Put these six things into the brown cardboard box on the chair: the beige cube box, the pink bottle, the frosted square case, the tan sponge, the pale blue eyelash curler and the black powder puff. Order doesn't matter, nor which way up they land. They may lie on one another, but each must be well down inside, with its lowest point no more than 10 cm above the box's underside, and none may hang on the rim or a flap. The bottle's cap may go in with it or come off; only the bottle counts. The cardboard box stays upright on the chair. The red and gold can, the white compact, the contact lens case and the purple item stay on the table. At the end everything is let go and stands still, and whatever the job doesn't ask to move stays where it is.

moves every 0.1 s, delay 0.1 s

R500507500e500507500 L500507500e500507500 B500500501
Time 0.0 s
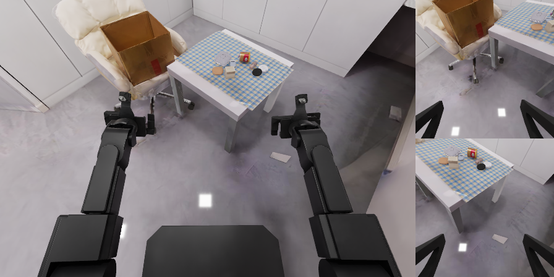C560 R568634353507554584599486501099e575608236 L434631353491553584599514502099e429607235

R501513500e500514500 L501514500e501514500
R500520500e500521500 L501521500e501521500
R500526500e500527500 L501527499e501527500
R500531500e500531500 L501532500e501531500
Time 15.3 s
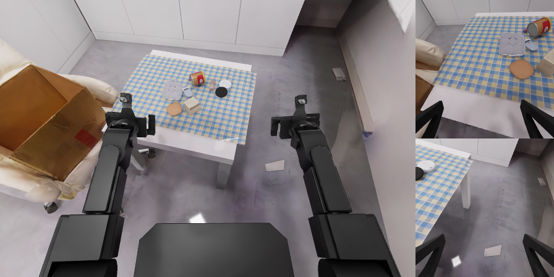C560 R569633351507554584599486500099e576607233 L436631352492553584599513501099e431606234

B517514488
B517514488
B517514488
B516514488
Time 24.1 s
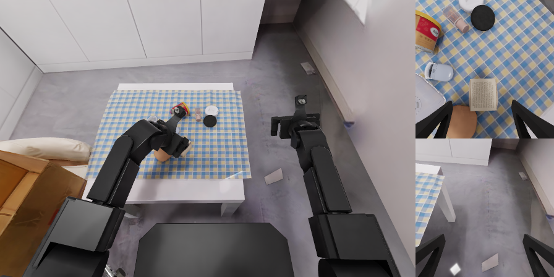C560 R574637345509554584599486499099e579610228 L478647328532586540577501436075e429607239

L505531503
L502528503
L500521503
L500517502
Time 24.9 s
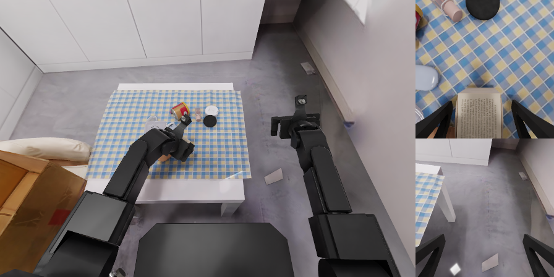C560 R574637345509554584599486499099e579610228 L481659330531587539578500438075e432608241

L499501500499500501488
L498502500500500501488
L500501501500500500488
L499502500500500500488
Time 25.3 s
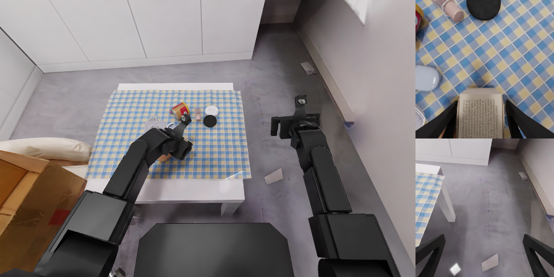C560 R574637345509554584599486499099e579610228 L481659330531587539578500438058e432608242

L499501500500500500488
L499501500500499500488
L499502500500499500488
L500501499500500500488
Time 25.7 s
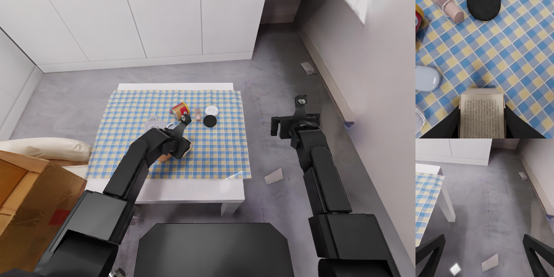C560 R574637345509554584599486499099e579610228 L481659331531587539578500438042e432608242

L499502499500500500494
L500502499500500500494
L499502499500500500494
L499502499500500500504
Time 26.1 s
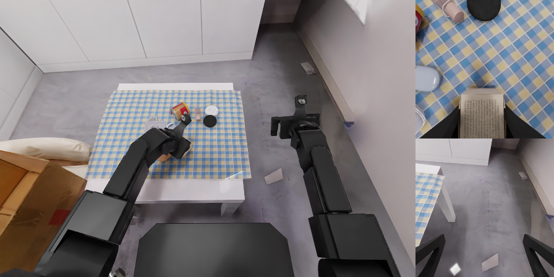C560 R574637345509554584599486499099e579610228 L481659331531586539578500438042e432608242

L499502499
L499502499
L499502499
L499502499
L499502499
hold
L499493500
L499485500
L499466501504500499500
L500451503509499498500
L491439500514499499500
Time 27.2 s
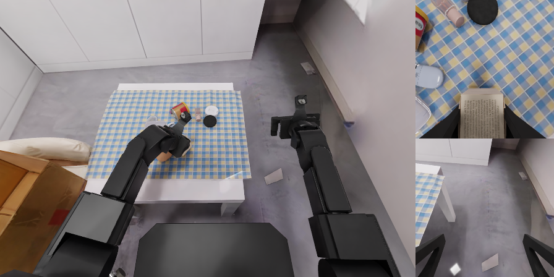C560 R574637345509554584599486499099e579610228 L481653330531587539578501438042e432608240

L483434496516500499500
L463440486516500501500
L446447481515499504500
L437456473511498507500
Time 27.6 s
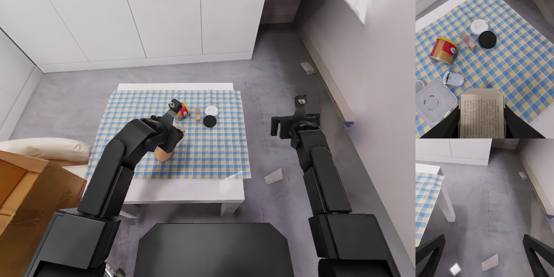C560 R574637345509554584599486499099e579610228 L475631327533578554579509439042e426607231

L439457472510498507500
L440458472509499509500
L438460471507499510500
L437464469503498511500
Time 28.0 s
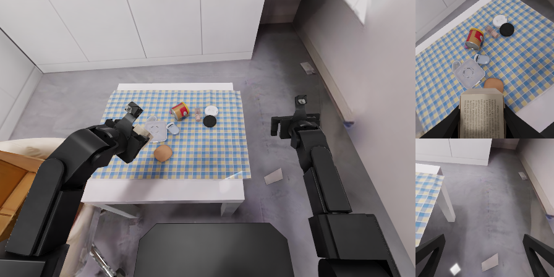C560 R574637345509554584599486499099e579610228 L452618316525574562579521443042e409599217

L436467469501497513500
L437472469499498513500
L436476468497498512500
L433483467495498512500
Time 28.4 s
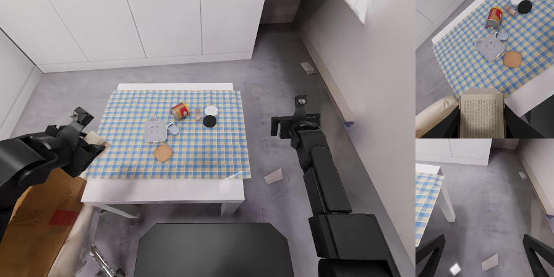C560 R574637345509554584599486499099e579610228 L428608304513578562578531445042e394585203

L433487467494498512500
L434492467493497511500
L432496468492496510500
L430499467491496508500
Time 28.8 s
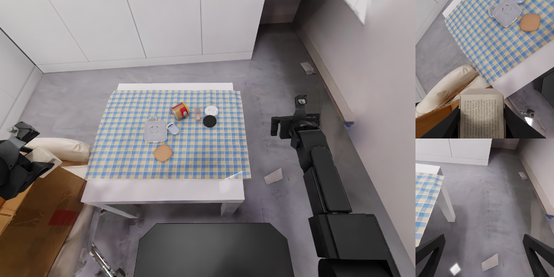C560 R574637345509554584599486499099e579610228 L404604291501583555575536445042e384567189

L429498468491496507500
L428500469492495507500
L429502470493496506500
L434515472493496504500
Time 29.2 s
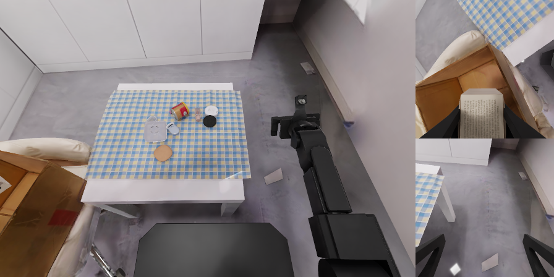C560 R574637345509554584599486499099e579610228 L379605278493588546574535443042e382555180

L440526475493495502500
L456543482493496497500
L467555487493498493500
L482565494493499489500
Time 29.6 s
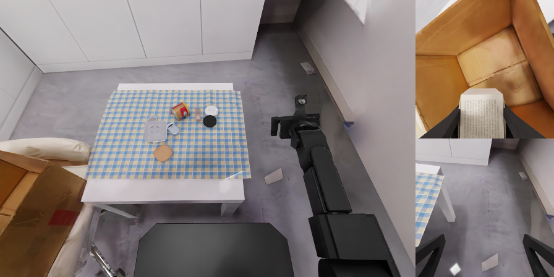C560 R574637345509554584599486499099e579610228 L360618268493592539577530443042e381553180

L488566499493498486500
L492564500493498486500
L489560500493498489500
L489552499495498492500
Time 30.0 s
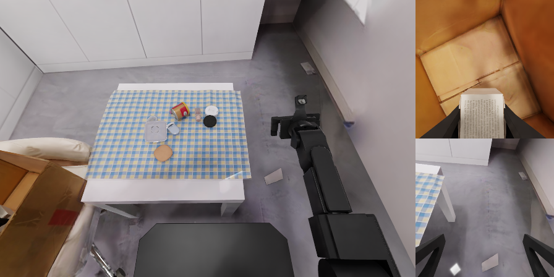C560 R574637345509554584599486499099e579610228 L360645267512594532581510442042e378559194

L489545499496498494500
L490535498497498497500
L492531498497498498500
L494523498
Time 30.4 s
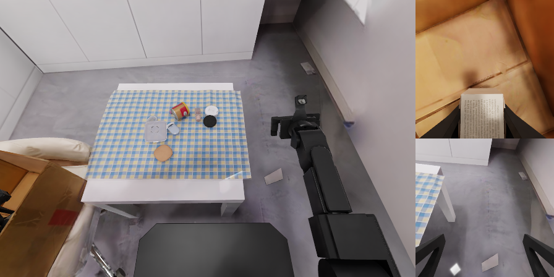C560 R574637345509554584599486499099e579610228 L358661268520594529581501442042e378565208

L498519498
L500512497499500500517
L500506499500500500517
L499501501500500501513
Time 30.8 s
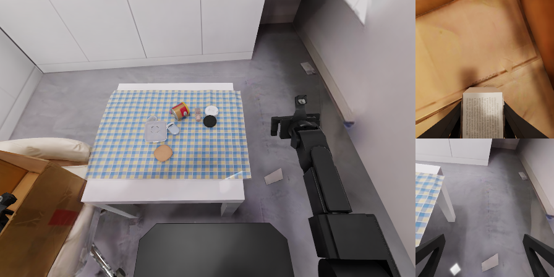C560 R574637345509554584599486499099e579610228 L357667267520594528582500442051e378567213

hold
hold
L500500503
L500500502
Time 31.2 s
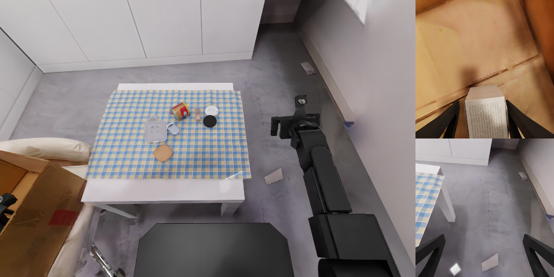C560 R574637345509554584599486499099e579610228 L356667266519594527582500442057e378567213

hold
hold
L501500502
hold
L501500502
L501501502
L501501502
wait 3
L501493501
L501485501
L500467501
